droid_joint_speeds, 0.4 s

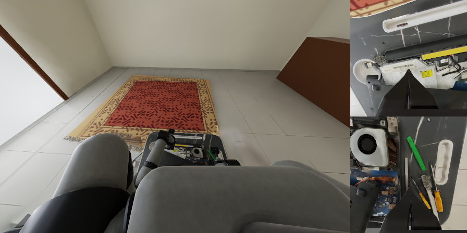R joints 46 20 0 -137 14 68 11, 289 -193 32, 33 -1 -94, -1 -100 1, 0. L joints 15 11 -18 -111 2 77 1, 422 103 41, 25 -8 -96, -30 -95 0, 0. Torso joints 286. Base. Camera 65 59 735, 70 0 -72, 0 -100 0

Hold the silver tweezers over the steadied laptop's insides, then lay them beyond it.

[0.00, 0.07, 0.08, 0.00, 0.11, -0.02, -0.19, 0.83, 0.00, -0.01, 0.00, 0.00, 0.00, 0.00, 0.00, 1.00, 0.000, 0.000, 0.000, 0.000]
